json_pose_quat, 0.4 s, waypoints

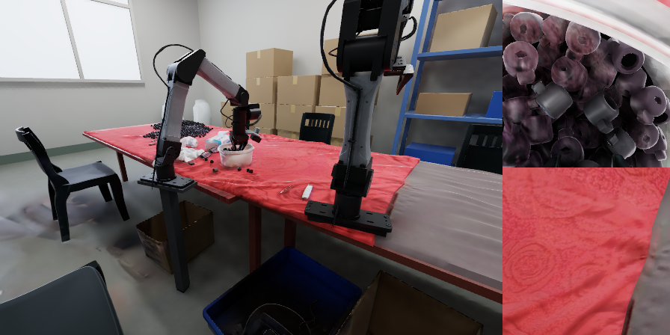R 283 -349 322, 48 -2 -88, 0 -100 3, 98. L 310 167 59, 6 10 -99, -74 -66 -11, 23. Camera -543 -280 331, 86 38 -34, 41 -91 -1
{"right": {"position": [0.283, -0.349, 0.322], "rotation": [0.013, 0.968, 0.004, 0.249], "gripper": 0.098}, "left": {"position": [0.310, 0.167, 0.059], "rotation": [0.058, -0.911, 0.409, -0.006], "gripper": 0.023}}

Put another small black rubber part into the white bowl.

{"left": {"position": [0.305, 0.165, 0.105], "rotation": [0.056, -0.934, 0.346, -0.067], "gripper": 0.022}}
